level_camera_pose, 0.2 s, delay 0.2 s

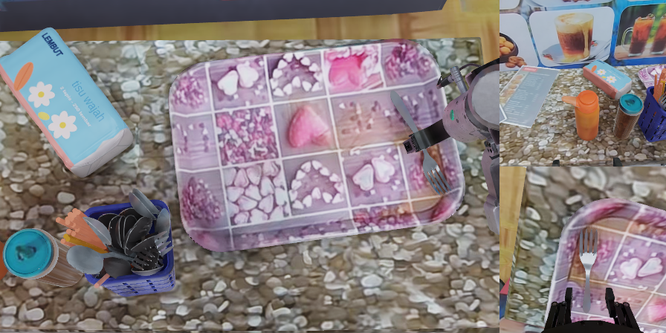R 257 898 285, -5 99 13, -93 1 -38, 43. L -392 701 -61, 0 58 82, 100 2 -1, 69. Camera 959, 0 97 26, 100 0 0
R564725321495599513407501462043 L402675235500558582600502499069

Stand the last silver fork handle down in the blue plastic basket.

R564728321495599513407501462018
